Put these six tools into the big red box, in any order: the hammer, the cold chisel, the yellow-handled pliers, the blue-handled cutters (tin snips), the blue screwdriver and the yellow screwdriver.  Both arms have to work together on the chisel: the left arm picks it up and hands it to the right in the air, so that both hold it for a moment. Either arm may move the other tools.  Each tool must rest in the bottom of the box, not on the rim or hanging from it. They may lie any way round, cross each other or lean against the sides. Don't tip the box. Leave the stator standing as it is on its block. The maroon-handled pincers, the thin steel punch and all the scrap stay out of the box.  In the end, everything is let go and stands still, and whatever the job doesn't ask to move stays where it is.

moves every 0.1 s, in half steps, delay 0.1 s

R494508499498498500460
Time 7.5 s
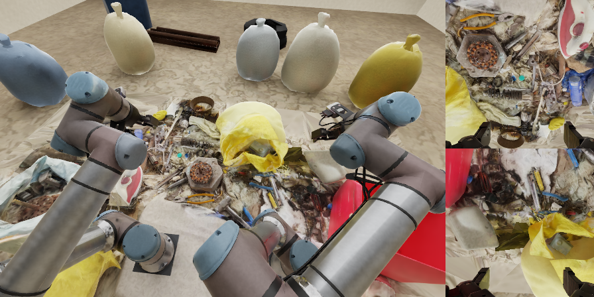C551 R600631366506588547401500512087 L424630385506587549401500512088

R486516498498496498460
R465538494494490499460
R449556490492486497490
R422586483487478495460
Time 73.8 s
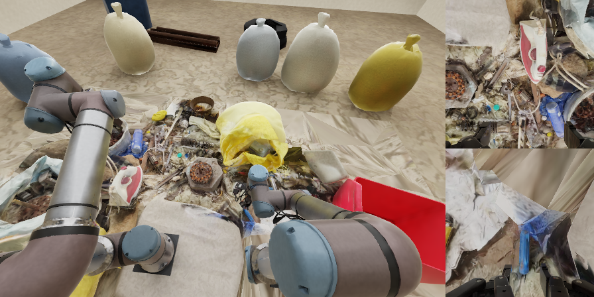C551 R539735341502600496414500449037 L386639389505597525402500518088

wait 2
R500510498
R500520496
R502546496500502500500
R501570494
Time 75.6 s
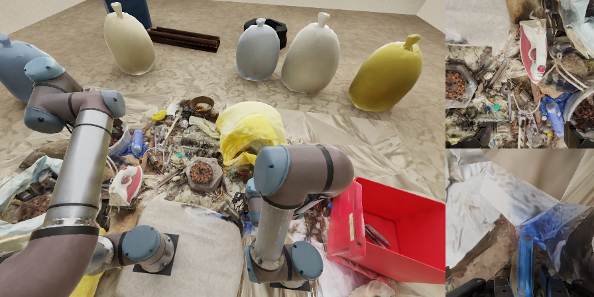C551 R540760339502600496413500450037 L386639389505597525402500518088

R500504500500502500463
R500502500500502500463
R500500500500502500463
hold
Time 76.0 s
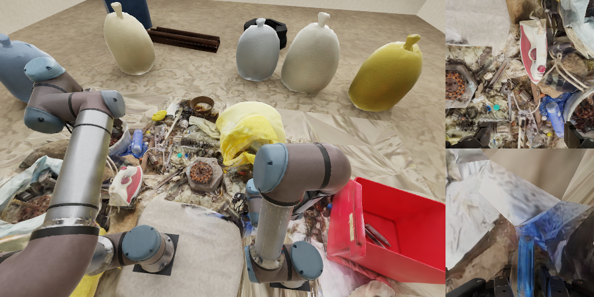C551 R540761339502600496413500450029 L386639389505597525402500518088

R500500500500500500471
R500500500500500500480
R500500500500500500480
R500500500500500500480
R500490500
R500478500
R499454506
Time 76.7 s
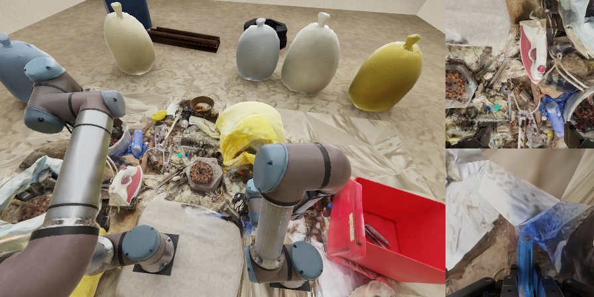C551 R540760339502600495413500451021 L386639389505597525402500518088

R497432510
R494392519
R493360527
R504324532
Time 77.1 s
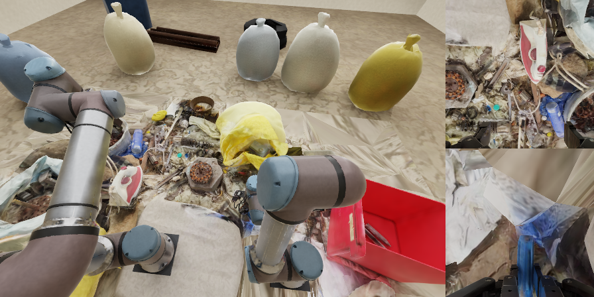C551 R539753340502600495413500451021 L386639389505597525402500518088

R514296533
R540282530
R563276527498498498490
R595284522
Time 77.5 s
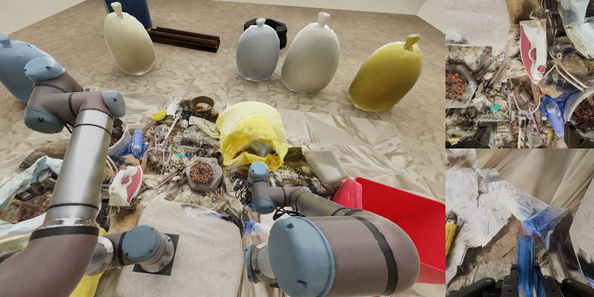C551 R541731344502600495413500451021 L386639389505597525402500518088

R620294515
R642306510496498498490
R658316507
R669324501496498500490
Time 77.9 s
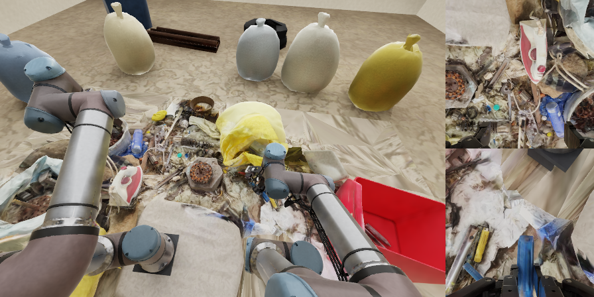C551 R554706347503600494414499450021 L386639389505597525402500518088

R675330499
R682338494496496500490
R688344489
R695356482496496498490
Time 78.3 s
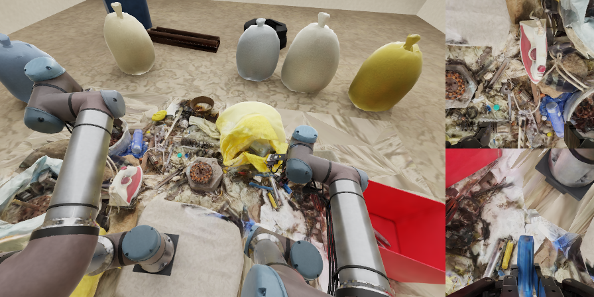C551 R575686348503600492414498449021 L386639389505597525402500518088

R703366476
R711386465496496498490
R716402456494496501490
R721426443494496501490
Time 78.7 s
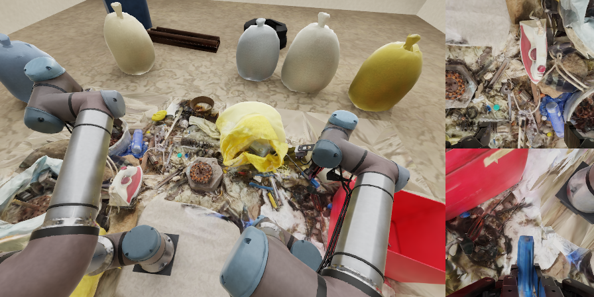C551 R599670346503600491415498448021 L386639389505597525402500518088

R724446433494498501490
R727464425
R728478418496498498490
R730486416
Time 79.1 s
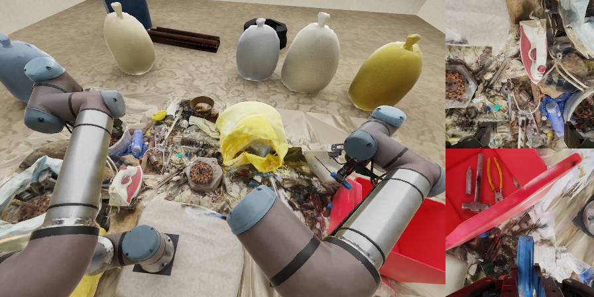C551 R626663339503599489415496447021 L386639389505597525402500518088

R730492414496496498490
R730498414
R730502414496496500490
R726508415496496500490
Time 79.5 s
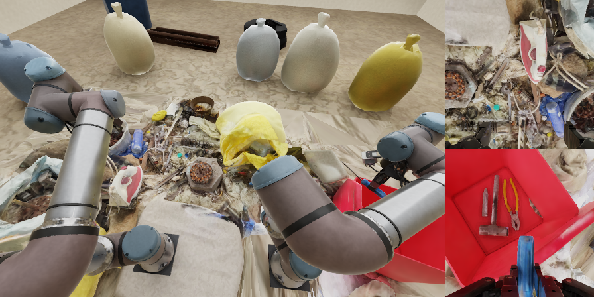C551 R653662329503599487416496446021 L386639389505597525402500518088

R724510417496498498490
R709512421496498498490
R693512426
R664510438496498498490
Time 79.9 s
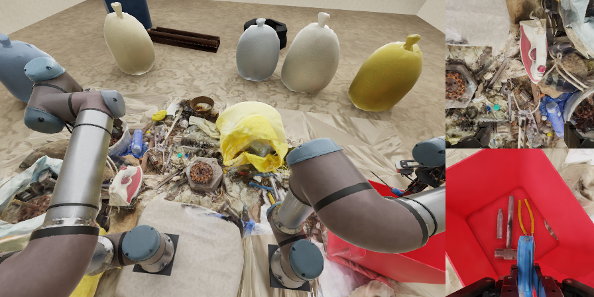C551 R680663320503599486417495445021 L386639389505597525402500518088

R641508446
R606504460
R581502469
R552500480
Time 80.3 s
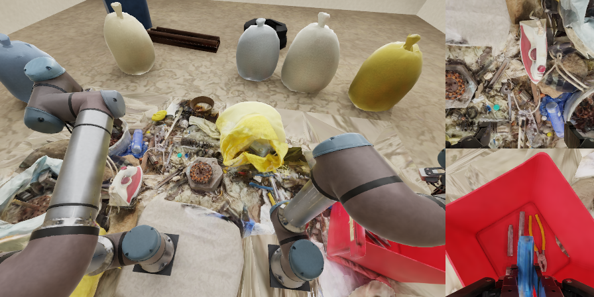C551 R697664313504599484417495444021 L386639389505597525402500518088

R531500487
R517498492
R509498495
R506498497
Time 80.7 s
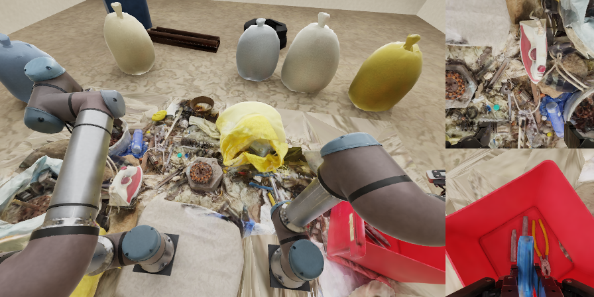C551 R702665312504599484417494444021 L386639389505597525402500518088

R504498498
R502498498
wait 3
R506506497
R512516497
R527540493498498500490
R539564490
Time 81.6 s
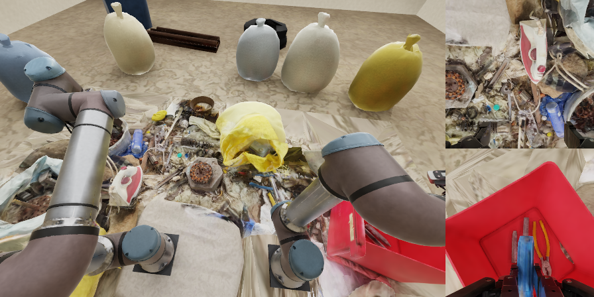C551 R703665311504599484417495444021 L386639389505597525402500518088

R561600483496496498490
R576626477496496496490
R582658477495496494490
R584680475493494495490
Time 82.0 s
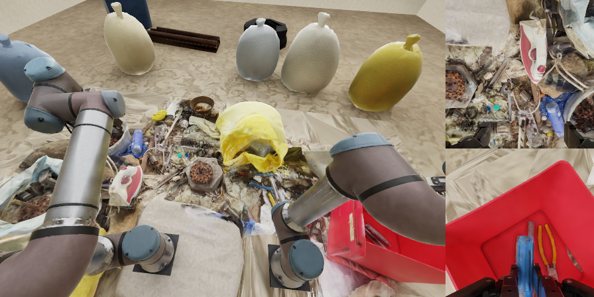C551 R710675310505598483418495443021 L386639389505597525402500518088

R564698481493494495490
R547710485493494495490
R527718491493494495490
R513722494495496494490
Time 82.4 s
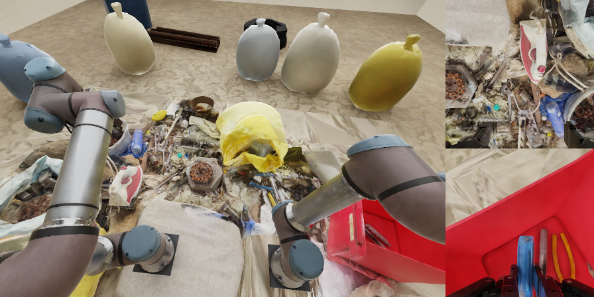C551 R719698307508598480419495441021 L386639389505597525402500518088

R504716498496496496490
R498708498
R496686500
R494666501
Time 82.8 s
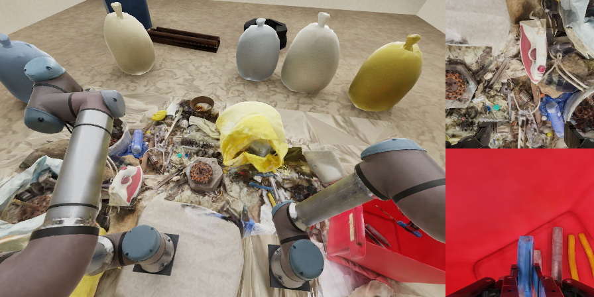C551 R721724306511597479420496440021 L386639389505597525402500518088

R494636501
R494614501
R494590501
R496574500
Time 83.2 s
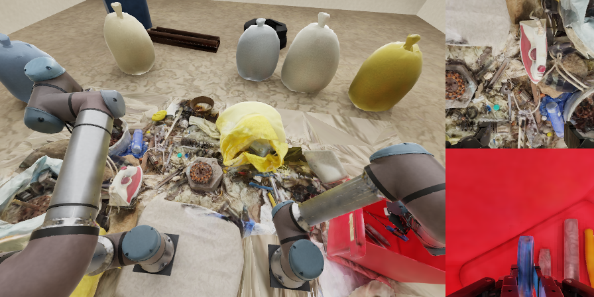C551 R720741306511597479420496440021 L386639389505597525402500518088

R496556500
R496542500
R496528500500500500514
R496518500500500500512
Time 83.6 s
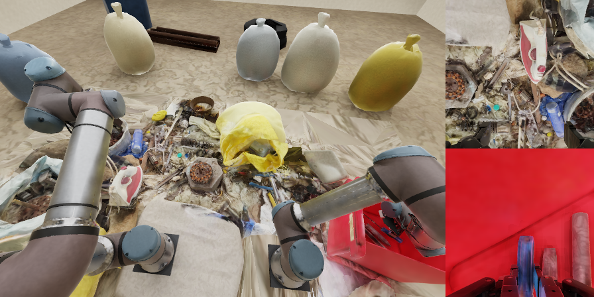C551 R720748306511597479420496440021 L386639389505597525402500518088

R496510500500500500512
R496506500500500502512
R496504500500500502512
R496502500
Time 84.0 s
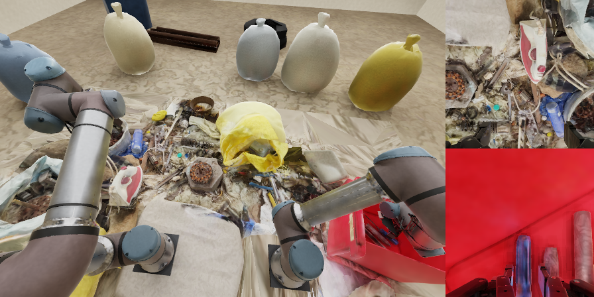C551 R720750306511597479420496440033 L386639389505597525402500518088

hold
hold
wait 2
R500488502
R500478502
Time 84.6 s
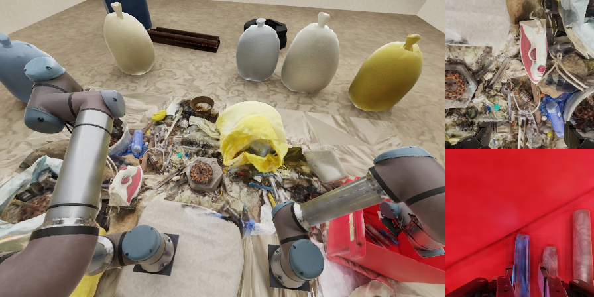C551 R720750306510597479420495440033 L386639389505597525402500518088

R502444502
R502412502
R502368502
R502334502
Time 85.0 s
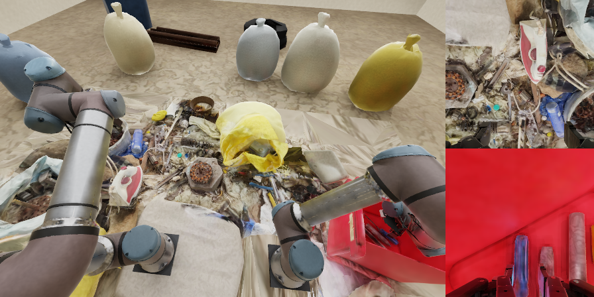C551 R720745306510597479420495440033 L386639389505597525402500518088

R502304502502498498500
R500284502506494495500
R500270502508492495500
R500264500508490495500
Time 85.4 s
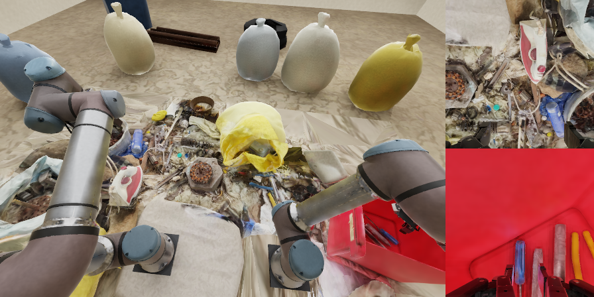C551 R720723307511597479421496439033 L386639389505597525402500518088

R494262503508488495500
R488260503509488495500
R463268514509488495500
R438274523511486493500
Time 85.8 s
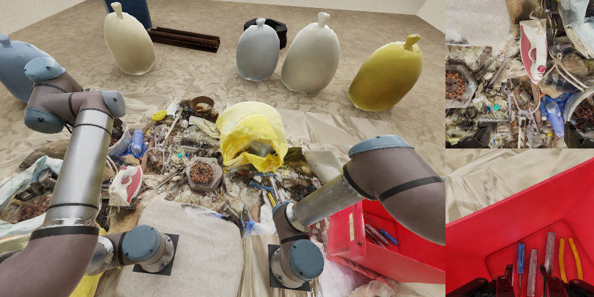C551 R720695307513598483424499436033 L386639389505597525402500518088

R398304538511486493500
R365330551511484493500
R332374565511484493500
R307412572509486495500
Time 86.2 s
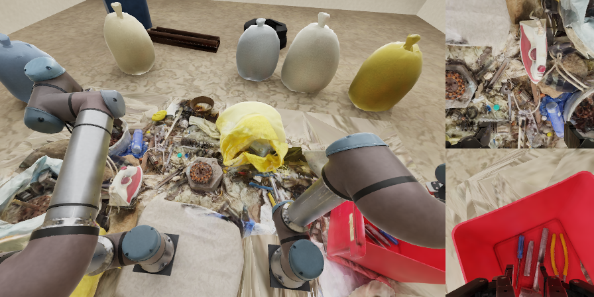C551 R707668312517598490428505431033 L386639389505597525402500518088

R291446577509486495500
R284468580509488495500
R280482581509488495500
R277492579509488495500
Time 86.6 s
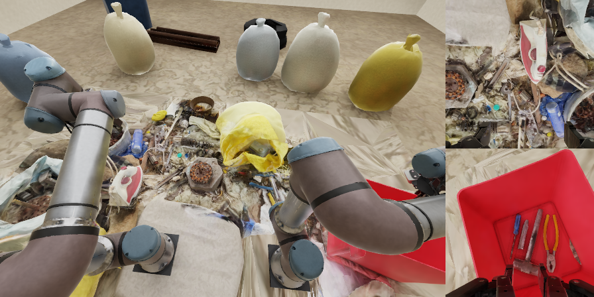C551 R685662320519598494432509427033 L386639389505597525402500518088

R275500579509488495500
R275506577509488495500
R275512575510488497500
R274518571510488497500
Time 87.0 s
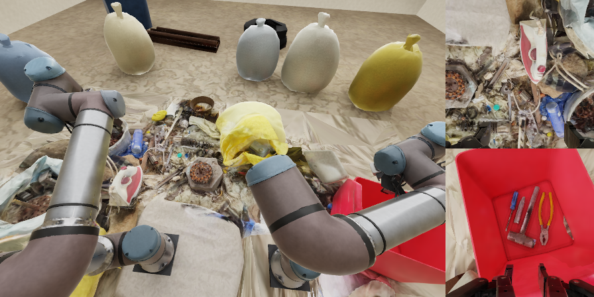C551 R658661330522598499436513425033 L386639389505597525402500518088

R274526569510488497500
R276530567509486495500
R280546567509486495500
R284558566509486495500
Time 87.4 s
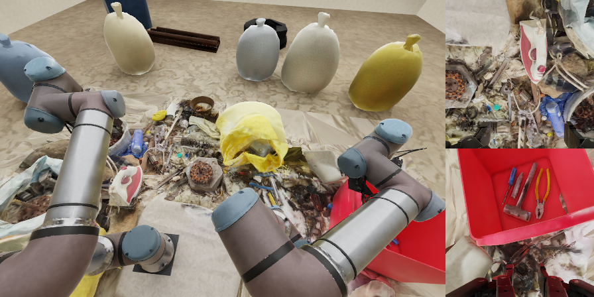C551 R631664339523597504440517422033 L386639389505597525402500518088

R292580567509486495500
R298596569509486495500
R309614571509486495500
R315626571509488495500
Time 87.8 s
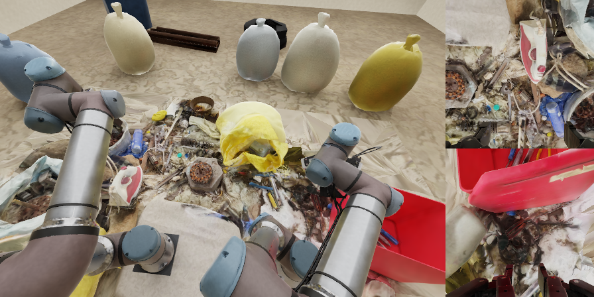C551 R606672348525596509445522419033 L386639389505597525402500518088

R323640572509488495500
R331648571509488495500
R337658570509490495500
R343664570508490495500
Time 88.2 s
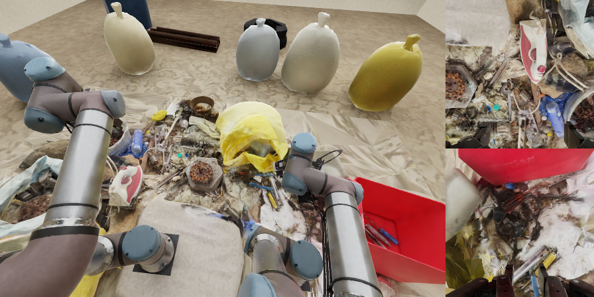C551 R585688357526596514450526417033 L386639389505597525402500518088

R349666569508490495500
R355668568508490495500
R368658563508490495500
R380646558508490497500
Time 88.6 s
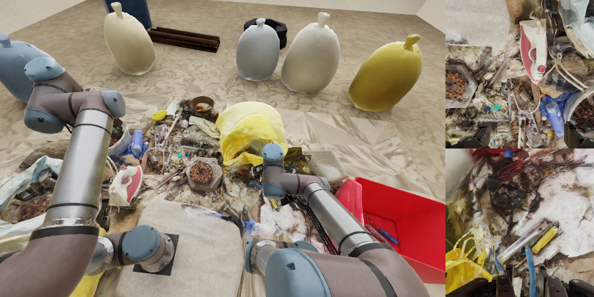C551 R567708367527594518454530416033 L386639389505597525402500518088

R399626547506492497500
R414606540506492497500
R435582529504494498500
R450558524504496498500
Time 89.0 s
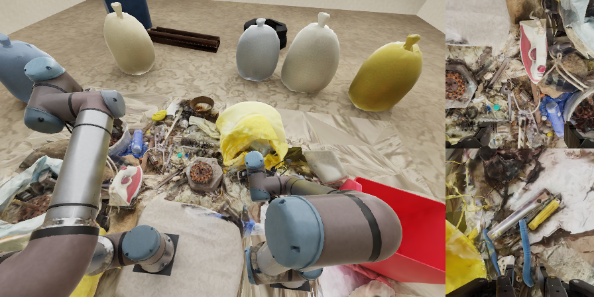C551 R554724373527594522457532415033 L386639389505597525402500518088

R470538515
R481522510
R491510505
R496504502
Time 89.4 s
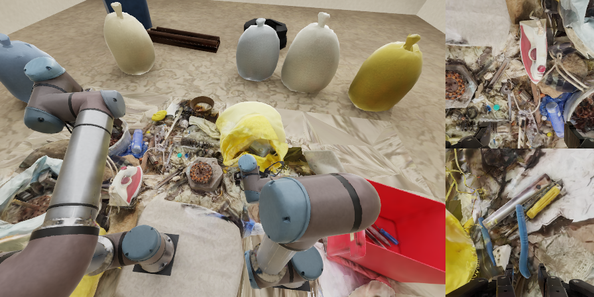C551 R549730375528593523459533415033 L386639389505597525402500518088

hold
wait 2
R502510504
R505518506
R511544513
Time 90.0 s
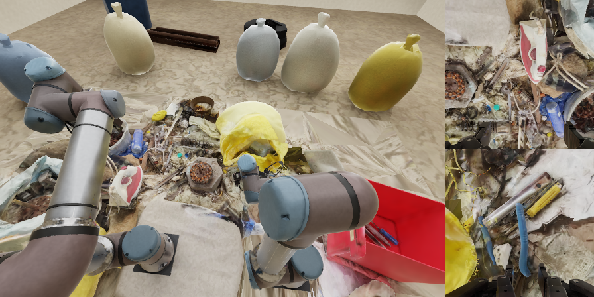C551 R549730375528593523459534415033 L386639389505597525402500518088

R520566516
R526586521
R529598523500502500500
R528592521
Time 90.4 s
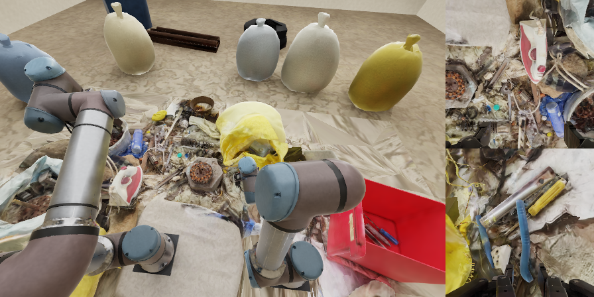C551 R551737377528593524459534415033 L386639389505597525402500518088

R524584519
R522570514
R517558512
R513546511
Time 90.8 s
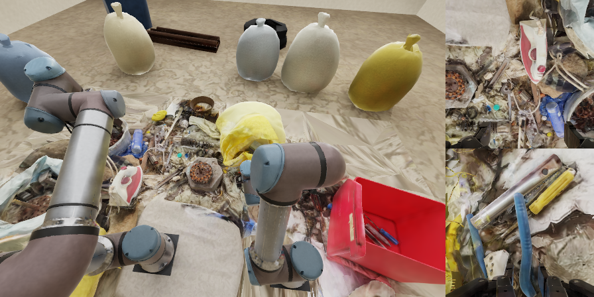C551 R554747380528593523458534416033 L386639389505597525402500518088

R511536509
R509528507
R507520507
R505514506
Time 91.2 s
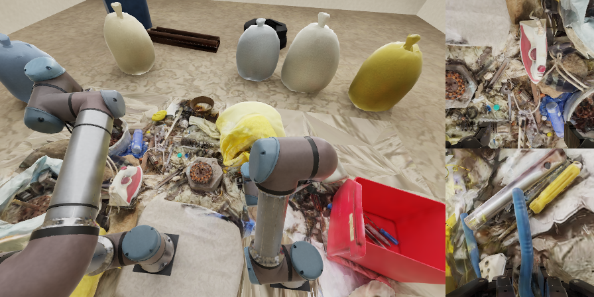C551 R555752381528593523458534416033 L386639389505597525402500518088

R502508504
R502504502500500500468
R500502502500500500468
R500500502500500500468
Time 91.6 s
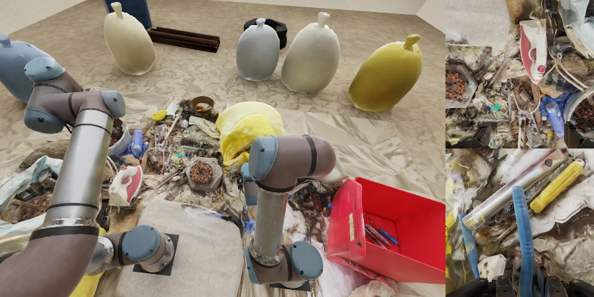C551 R556753381528593523458534416033 L386639389505597525402500518088

hold
R500500500500500500475
R500500500500500500488
R500500500500500500488
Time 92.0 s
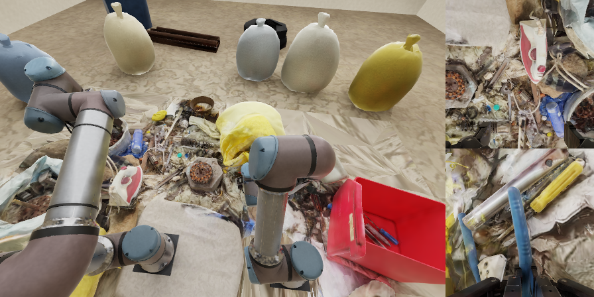C551 R556753381528593523458534416013 L386639389505597525402500518088

R500500500500500500488
R500490500
R500480500500502500490
R500464500500504500490
R500448502
R498426496500508500490
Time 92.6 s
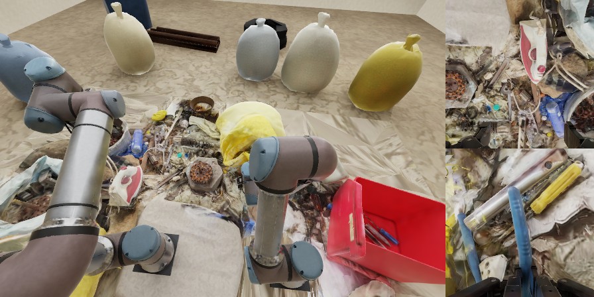C551 R556751381529593523457533416013 L386639389505597525402500518088

R495406492502512500490
R479410460502514500490
R464420428502516500490
R455430400500518500490
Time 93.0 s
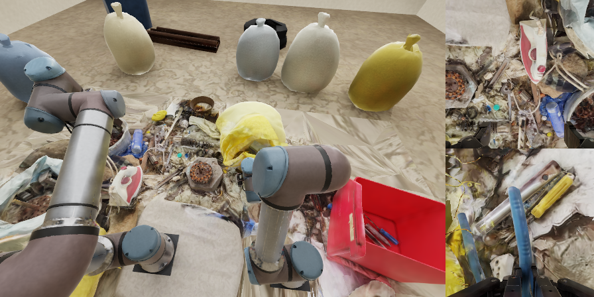C551 R555742379529593522454534418013 L386639389505597525402500518088

R449436381500518500490
R470408393500520500490
R492378410500522500490
R525344437500524500490
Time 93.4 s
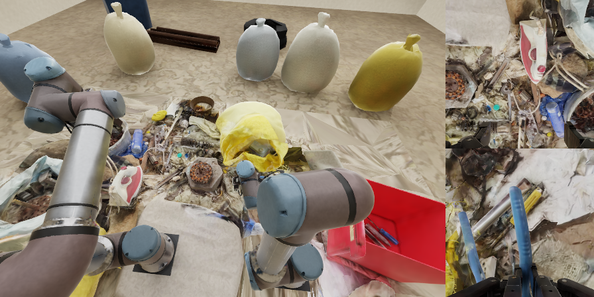C551 R550733367531593519448534422012 L386639389505597525402500518088

R549318454500526500490
R569310468502542500490
R581310471502558500490
R591320470502580500490
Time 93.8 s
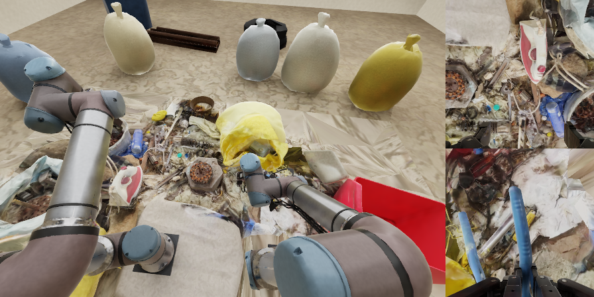C551 R554713361533593515439533428012 L386639389505597525402500518088

R597328467500596500490
R603336464500608500490
R604342462500614500490
R606352460500618500490
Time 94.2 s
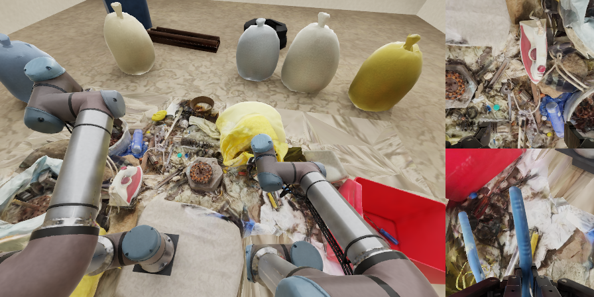C551 R565693357536593502417533456012 L386639389505597525402500518088

R608360458500618498490
R610372456500620498490
R614382453500620498490
R623394448502620498490
